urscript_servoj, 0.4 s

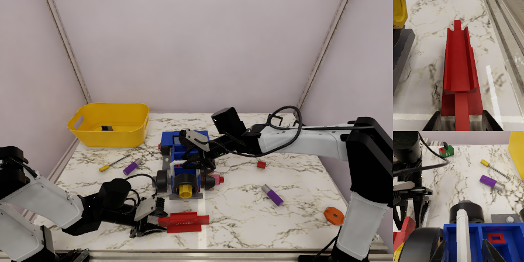R joints 48 105 75 -9 -39 -26, 254 31 164, -5 87 -49, 100 6 0, 33. L joints -55 89 12 43 28 19, 121 101 24, 5 -86 -51, -100 -4 -3, 43. Camera -161 -1 647, 76 0 -65, 0 -100 1
servoj([0.8364, 1.8376, 1.3065, -0.1491, -0.6810, -0.4619]) # right
rq_move(165) # right
servoj([-0.9614, 1.5529, 0.2126, 0.7456, 0.4906, 0.3385]) # left
rq_move(138) # left

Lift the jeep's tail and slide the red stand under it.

servoj([0.8434, 1.8372, 1.2983, -0.1450, -0.6649, -0.4578]) # right
rq_move(163) # right
servoj([-0.9409, 1.5521, 0.1846, 0.7657, 0.5199, 0.3190]) # left
rq_move(137) # left
